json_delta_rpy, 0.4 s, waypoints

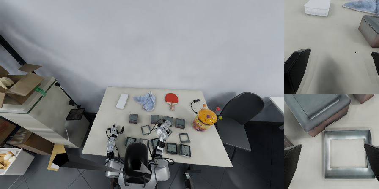R 366 -222 53, 52 -41 -75, -69 -72 -8, 82. L 369 216 32, 96 -18 -19, -17 -98 6, 82. Camera -80 -26 1033, 65 3 -76, 5 -100 0

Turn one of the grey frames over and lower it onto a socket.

{"right": {"position": {"x": 3.7, "y": 15.8, "z": 1.8}, "rotation": {"roll": -2.1, "pitch": 4.1, "yaw": 1.2}}}
